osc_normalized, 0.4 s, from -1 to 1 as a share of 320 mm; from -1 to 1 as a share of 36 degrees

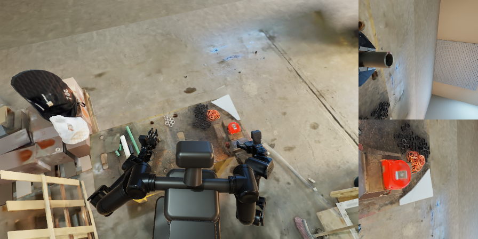R 352 -343 226, 78 18 -60, 24 -97 2, 107. L 419 245 164, 96 -18 -20, -15 -98 15, 20. Camera -199 31 1430, 49 3 -87, 4 -100 -2

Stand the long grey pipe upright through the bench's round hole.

[0.000, 0.000, 0.000, 0.000, 0.000, 0.000, -1.00, 0.001, 0.002, -0.057, 0.000, 0.000, 0.000, 1.00]
